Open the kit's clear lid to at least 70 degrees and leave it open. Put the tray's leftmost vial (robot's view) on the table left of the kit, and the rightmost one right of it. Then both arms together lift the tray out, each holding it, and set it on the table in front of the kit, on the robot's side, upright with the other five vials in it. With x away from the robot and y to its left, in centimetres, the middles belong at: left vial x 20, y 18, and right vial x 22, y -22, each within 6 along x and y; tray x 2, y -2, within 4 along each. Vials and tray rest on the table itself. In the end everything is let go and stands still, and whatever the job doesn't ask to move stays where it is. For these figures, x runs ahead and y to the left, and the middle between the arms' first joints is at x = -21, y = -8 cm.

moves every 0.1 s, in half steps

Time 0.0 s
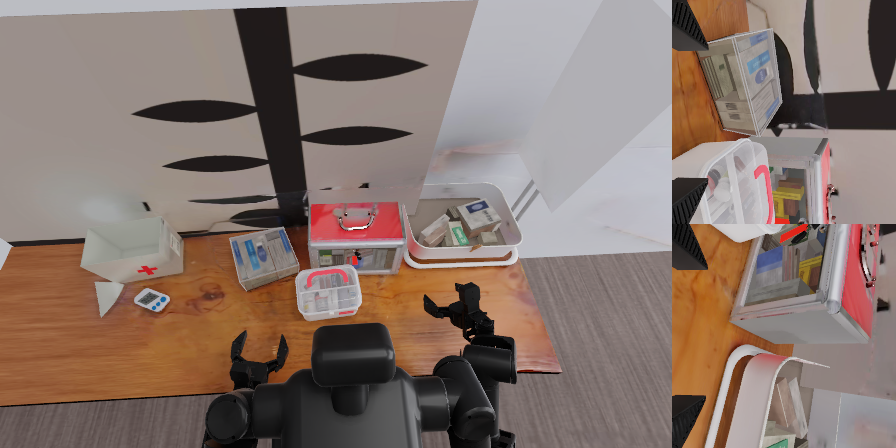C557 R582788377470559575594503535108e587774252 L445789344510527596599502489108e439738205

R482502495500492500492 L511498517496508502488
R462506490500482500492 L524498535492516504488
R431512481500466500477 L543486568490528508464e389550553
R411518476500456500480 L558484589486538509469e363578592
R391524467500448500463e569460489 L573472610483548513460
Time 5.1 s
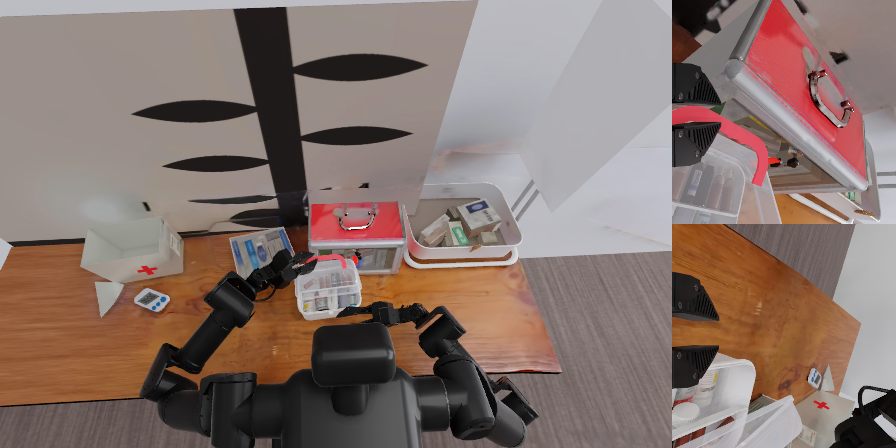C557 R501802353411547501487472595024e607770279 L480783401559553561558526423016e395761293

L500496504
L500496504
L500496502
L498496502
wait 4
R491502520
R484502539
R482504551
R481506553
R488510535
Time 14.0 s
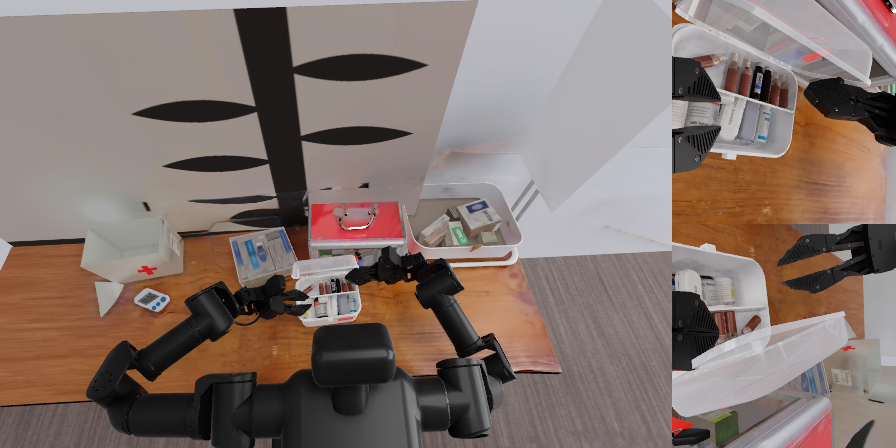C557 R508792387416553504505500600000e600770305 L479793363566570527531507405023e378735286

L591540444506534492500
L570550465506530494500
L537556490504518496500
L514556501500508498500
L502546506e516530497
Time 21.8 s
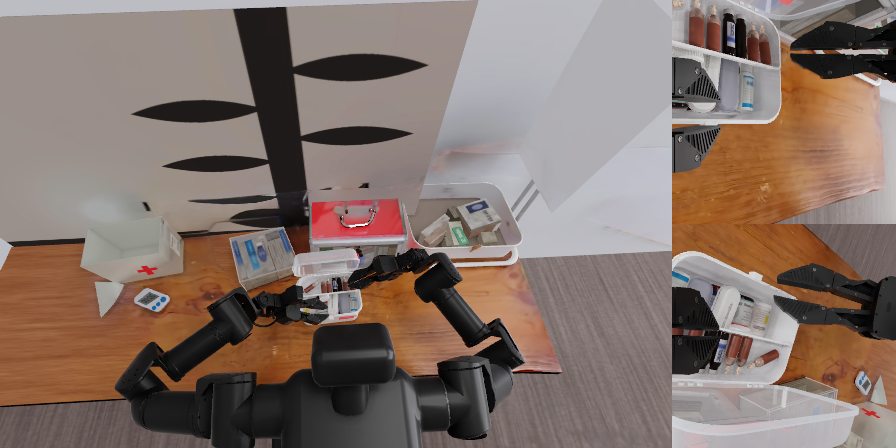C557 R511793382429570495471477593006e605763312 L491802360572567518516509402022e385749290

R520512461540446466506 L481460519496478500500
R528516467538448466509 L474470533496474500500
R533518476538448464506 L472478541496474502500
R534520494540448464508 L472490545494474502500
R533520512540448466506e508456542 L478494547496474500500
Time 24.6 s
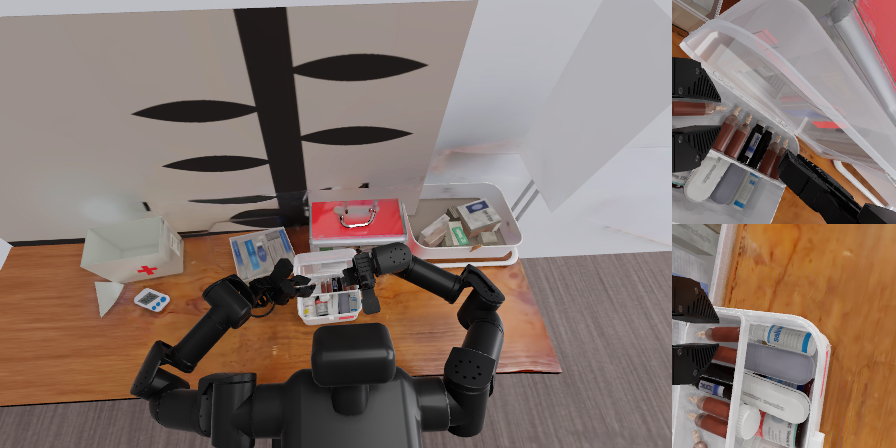C557 R512804391491594533403500474020e594742341 L478801385555572543561500421022e391756294

R498504502 L501520516
R498510502 L502526506
R496522502e500496502 L500530502
R498524500e502496502 L500528496
R504520502 L500526494
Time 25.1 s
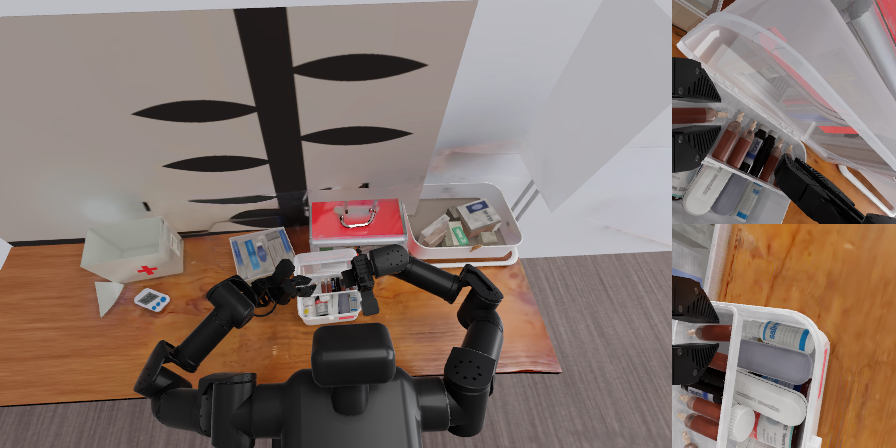C557 R511808391490594533404500473020e594742342 L478806387555572543561501421022e392758294

R506512502 L498516498
R506510500 L498512498
R506510500500500498487 L498508498500502500485
R508508500500500498487 L500508496500502500485
R506506498500500498491 L498508496498500502489
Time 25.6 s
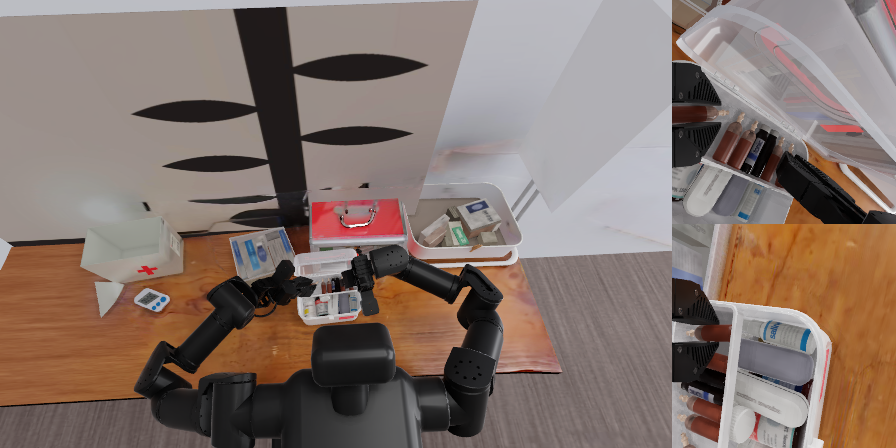C557 R511809391490594533404499473016e594742342 L478808387556571543560500420016e392758294

R506506498500500498491 L496508498498500502492
R506506498500500498491 L496508498498500502492
R506506498 L496508496498500500492
R506498498 L496498496
R506488498 L496488496
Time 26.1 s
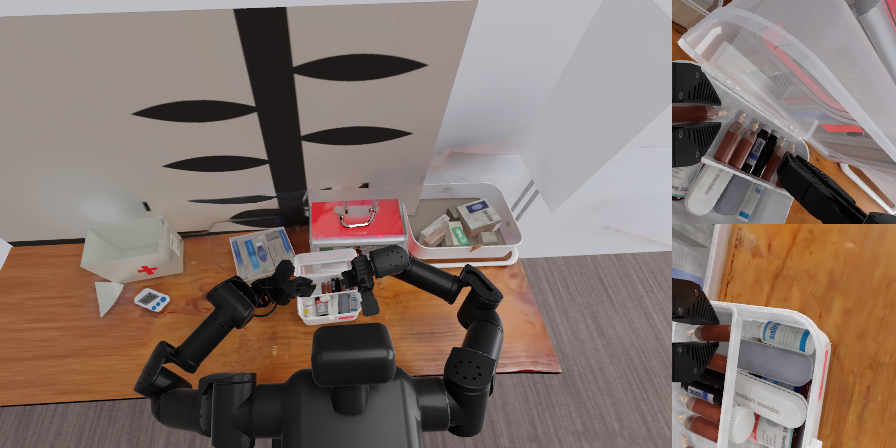C557 R511809391490594533404500473016e594742341 L478808387556572542560500420016e392758294

R504466498 L498466492
R502448500 L502446490
R496446504 L504442492
R496454504 L504452490
R496472502 L502472494
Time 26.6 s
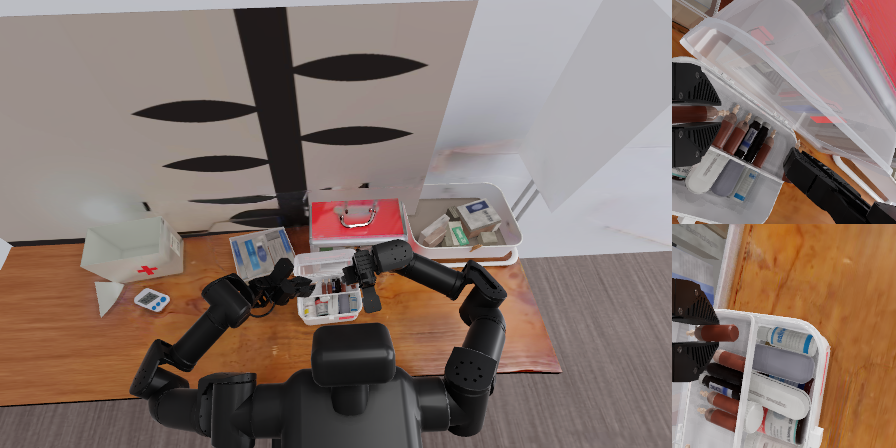C557 R512800390492594533404501473016e595739343 L478798383555572541561499420016e391756294

R496486504e504486504 L502486500
R498494502e504488504 L502496502
R498494502 L502494502
R496494500 L502494502
R496494500 L502494502
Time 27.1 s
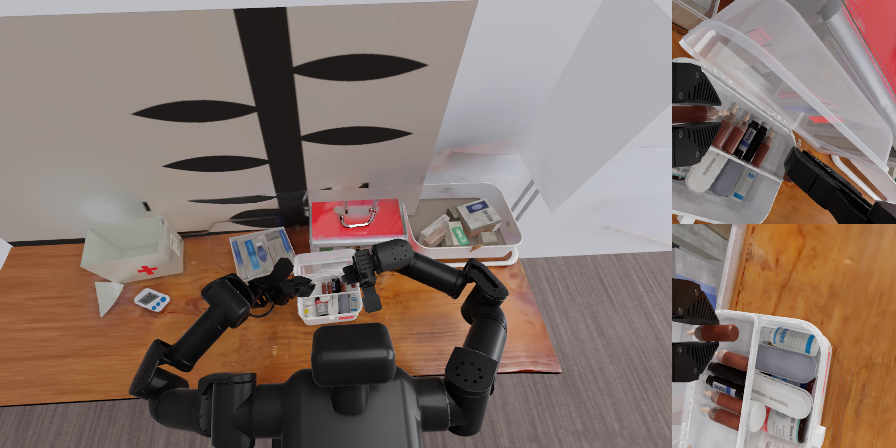C557 R512799390491594533404501473016e596738343 L478798383555572542561500420016e391756294

R496494502 L502494502
R498496502 L502496500
hold
hold
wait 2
R514500497 L484500491500502500490
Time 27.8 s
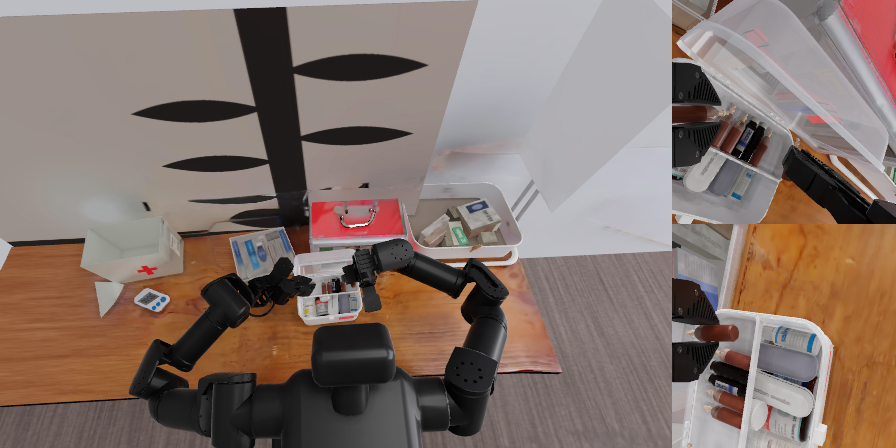C557 R512799390491594533404500473016e597737343 L478797383556572542560500420016e389754293

R528500491 L471500483500506500490
R555508487 L441508475500510502490
R569512483 L421512470500514502490
R585538486 L395534475500516504490
R589560488 L383552480500520502490
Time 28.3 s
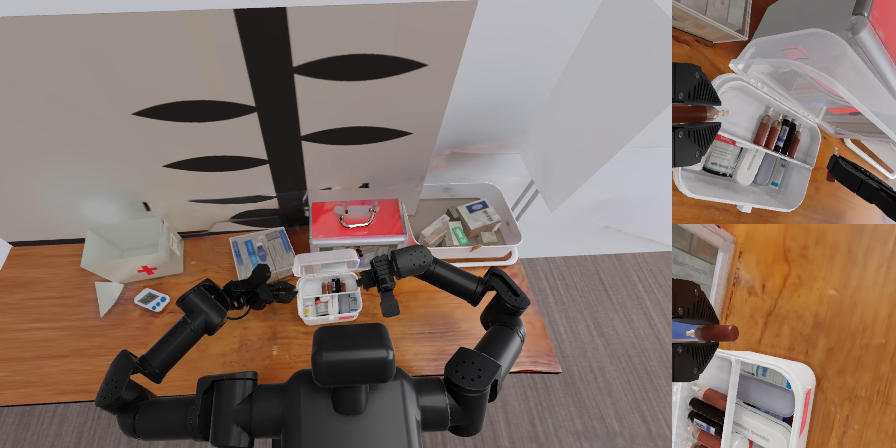C557 R527803388490594534404500472016e608737336 L461799377562571534548501412016e380742284

R575586488 L386582491498520502490
R554598493 L398600503498518504490
R534596492 L432604507496516502490
R524590493 L455596512498514500490
R512574495 L478580509498510500490
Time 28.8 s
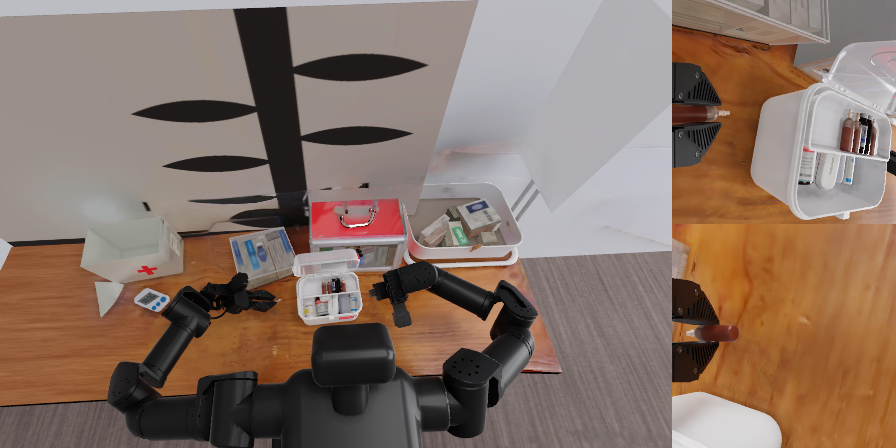C557 R537823388490593534404500473016e613741329 L443820377566572523532501405016e383747284

R504562492 L486570507498508502490
R502544494 L494548506
R502534494 L496534504
R500518496498500500514 L496516502500500500514e512516499
R500508496498500500512 L498506500500500500513e506510496
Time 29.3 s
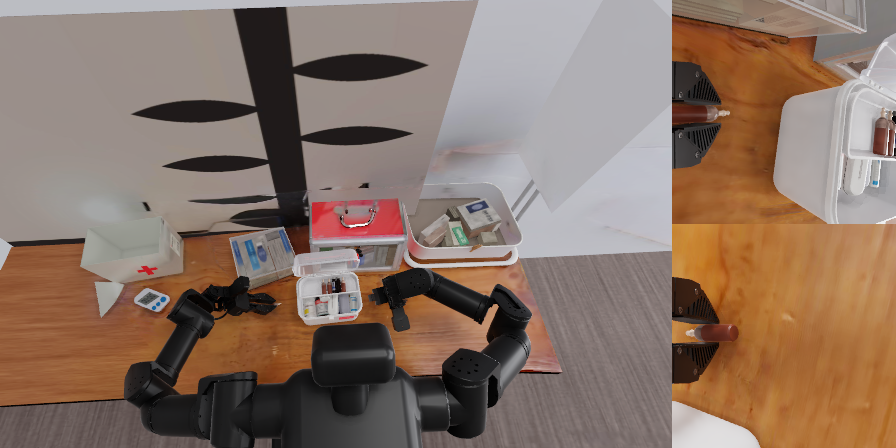C557 R537832387491594533404500473018e611744328 L442831378567572520529500404017e388755288

R500504496500500500509 L498504500500498500510
R500504496 L498504500
R502504496
R504502498
hold
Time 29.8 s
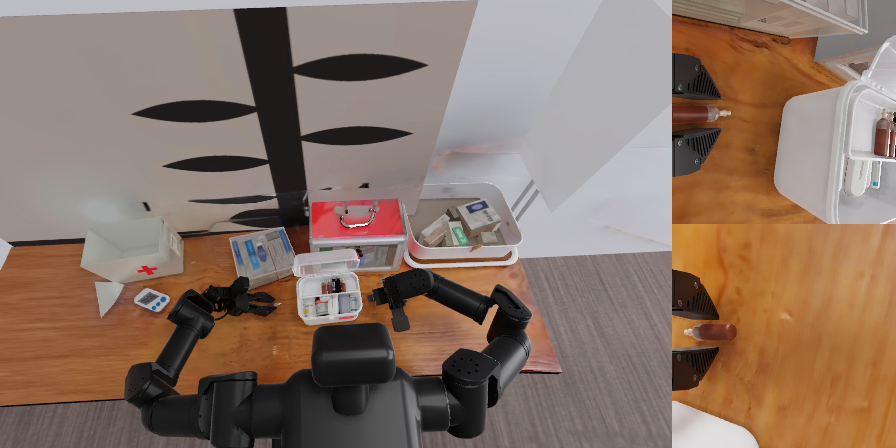C557 R537833387490594533404500473027e611744328 L441831378566572520529500404027e388755287

hold
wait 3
R500480500 L500490500
R500460500 L500480498
R498444506490516510500 L502460500
R496440506479534519500 L502452500502502500500
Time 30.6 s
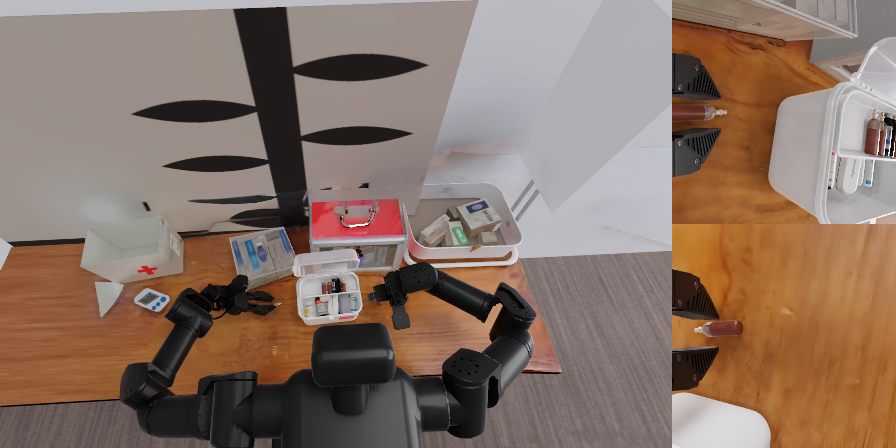C557 R537825385488595527402494481027e613742328 L441827377566572520529500404027e386752286

R496438510473548527500 L512438499506506500500
R494438506466556532500 L520430495508508500500
R490438504464558532500 L536424494508510500500
R486440501464558532500 L549422490508510500500
R476444497464556532500 L563426491510510500500
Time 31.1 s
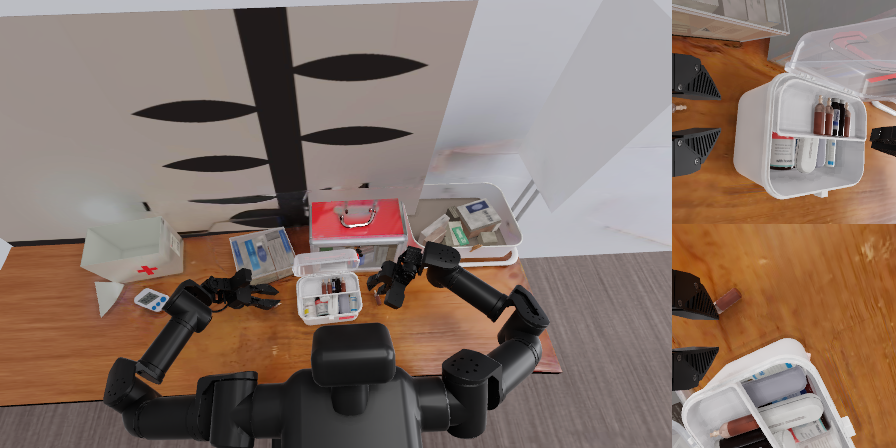C557 R533811385471595508410469531027e617739325 L448811376567571521524505403027e382745285

R472448495462556532500 L569434489510512500500
R460454490462556534500e509518472 L576444492510512500500
R456460490464556532500e507524470 L576452498510510500500
R447474487464556532500 L576470498508510500500e521532517
R443482487464554532500 L572484501508508500500e525538521
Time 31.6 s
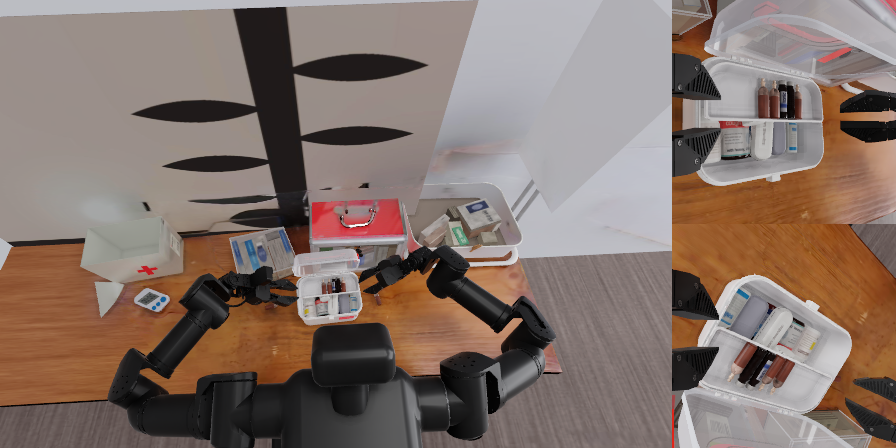C557 R521799383442581500457469585027e620744318 L467799375568571521515514402027e384747288

R449494486469546529500 L564494503506506498500
R455502488473538525500 L552500504506506498500
R464506490479528519500 L540506504504506500500
R472506493483522515500 L532506504
R486502497492512508500 L518502503
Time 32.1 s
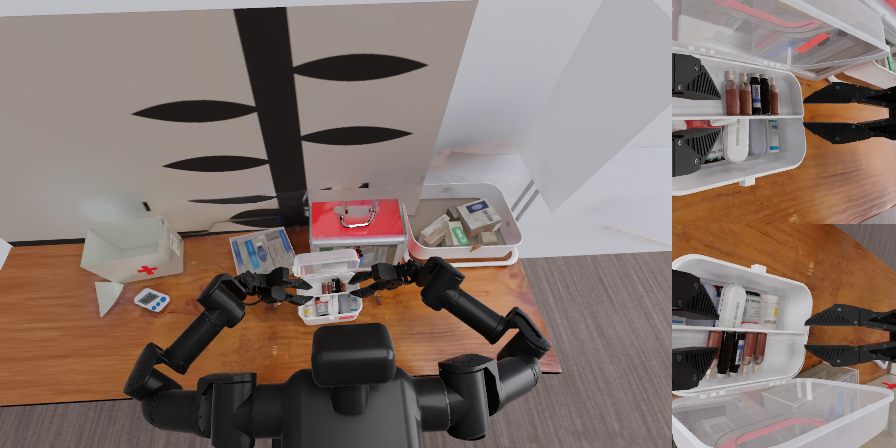C557 R512800381429570504488482598027e618750314 L478800376569570520512517402027e388753292

R494498498 L506500502
R498496502
R498496502
R498496502
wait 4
R500514500 L500514500
R500528500500498500500 L500528500
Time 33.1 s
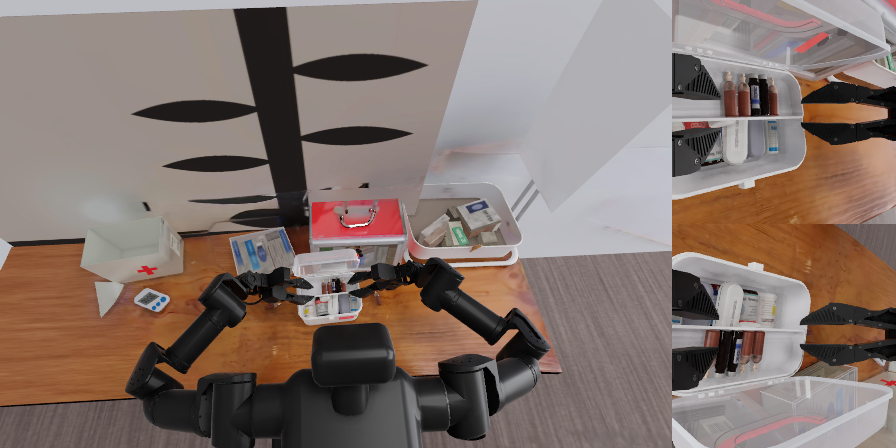C557 R511801381428570505489482598027e618750313 L478801377569570520511518402027e389754292

R500536496 L500536498
R500534496 L500534498
R500528498 L500528498
R500524498 L500522498
R500516496 L500514498
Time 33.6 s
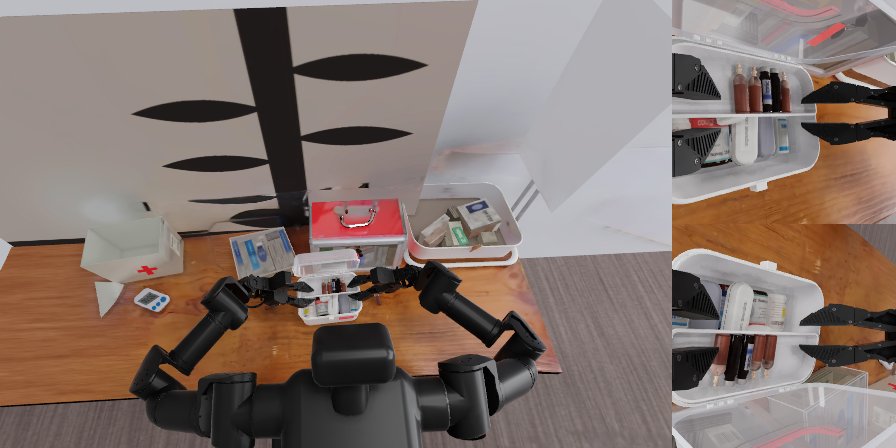C557 R511807381429570504488482598027e617752313 L478808377569570520511517402027e390756292

R500512496 L500510498
R500506498500498500472 L500506498500500500473
R500504498500498500472 L500504498500500500473
R500504498500500500482 L500502498500500500482
hold
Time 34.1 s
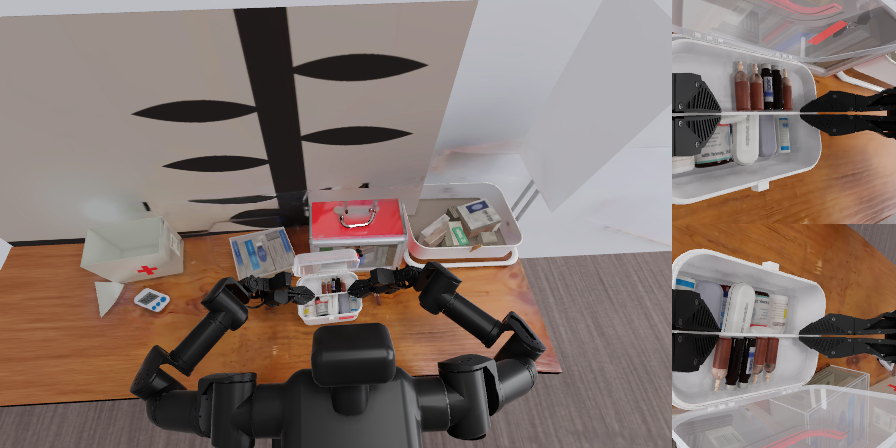C557 R511808381428570504488482598002e617752313 L478808377569570520511518402002e390756292

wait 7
R500492498 L500492498
R500482496 L500482498
R502462494 L500462494
R502444494 L500444494
R502446494 L502446496
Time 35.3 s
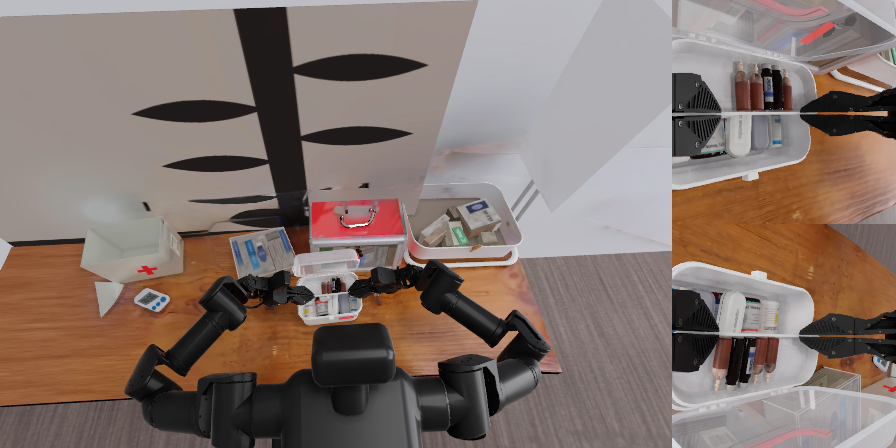C557 R511802378429570503488483598002e618750312 L478802374569570519511516402002e388754291

R502454496 L502454496
R502472500 L500472500
R500486504 L500484504
R500492504 L500492504
R502492504 L500492504
R502492504 L500492504
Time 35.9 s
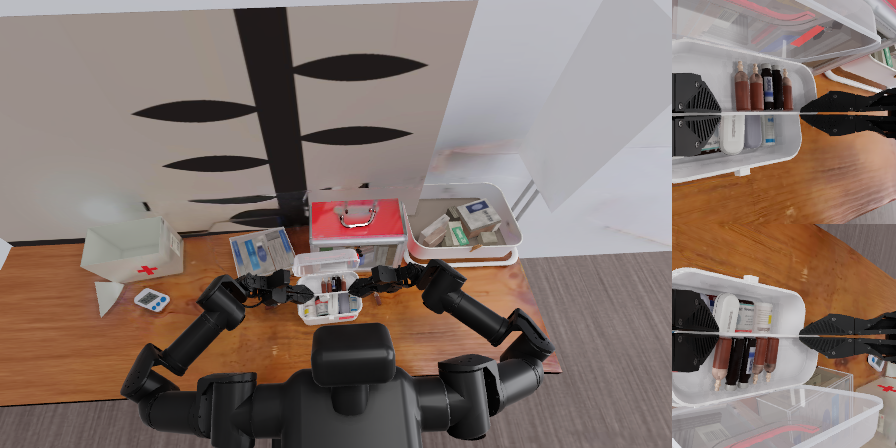C557 R512798378429570503488483598002e620749312 L478798373569570520511517402002e387752291

R502494504 L500494504
R500496504 L500496504
R500496504 L500496502
hold
hold
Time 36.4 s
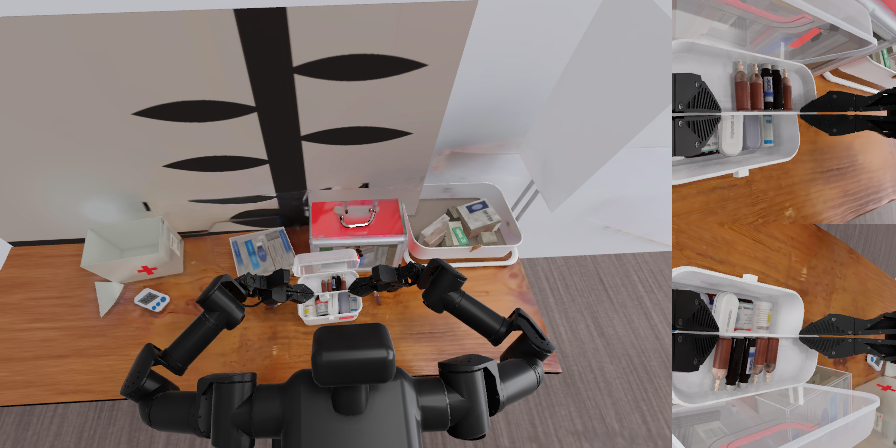C557 R512797378428570504488482598002e620748312 L478797374569570520511517402002e387751290

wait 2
R501498484 L499498484
R500496466 L500496466
R501494436 L501496436
R500492416 L500494418
R499496400 L497498400
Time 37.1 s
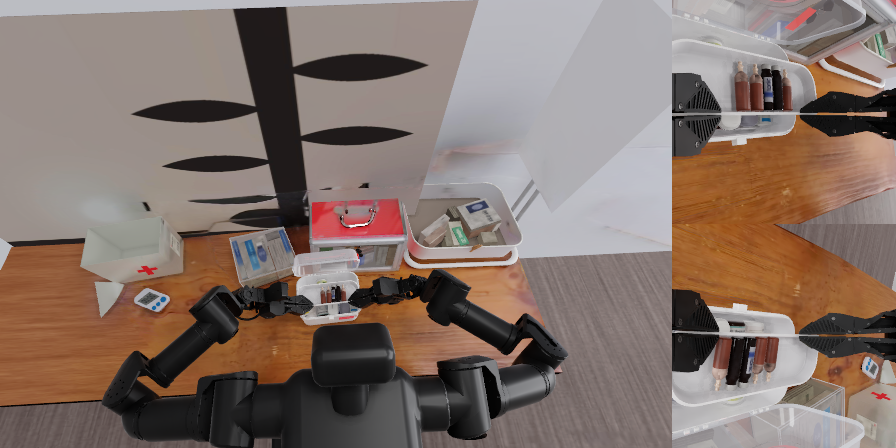C557 R511795365428569505488482598002e625745306 L478795361569569521512518402002e381742284

R497502390 L495502390
R495516386 L491516393
R497516430e514494469 L497518430e476346537
R498522424e512496469 L498524424
R492540412 L492542412
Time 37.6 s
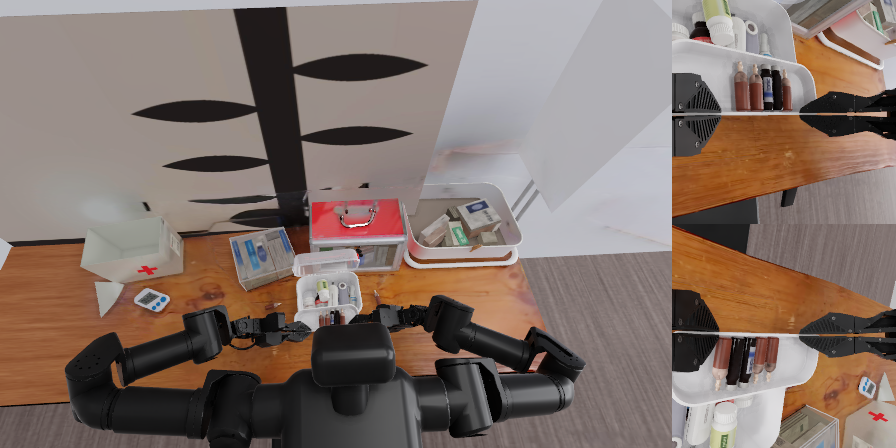C557 R510798344429570505489481597002e631741297 L477798340569569522511520403002e373710285

R487558397 L487560397e505456516
R488580415 L488582415e498526494
R489594431 L489596431
R492594454 L492596456
R494588468 L493592472
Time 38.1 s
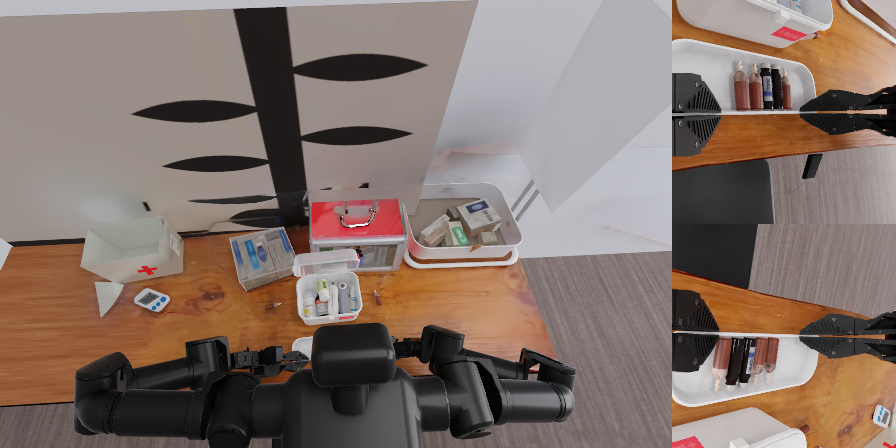C557 R508817329429570504488482598002e630745290 L475816325569570520510519402002e373716281

R495574484 L497576488
R496562490 L496564492
R498542494 L498544496
R498530496e489518485 L498532498
R498516498e493512488 L498518500
